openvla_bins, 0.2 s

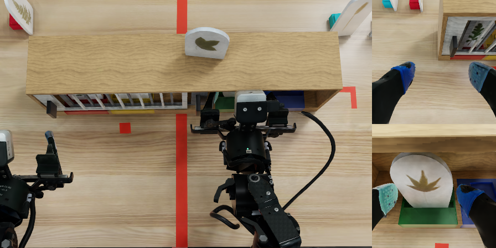R 90 -61 785, -3 -83 56, 100 -2 2, 68. L -243 19 706, -1 -70 72, 100 -2 0, 63. Camera 822, 0 -21 -98

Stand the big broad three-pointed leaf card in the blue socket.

128 145 122 128 128 128 186 128 128 128 128 128 128 173
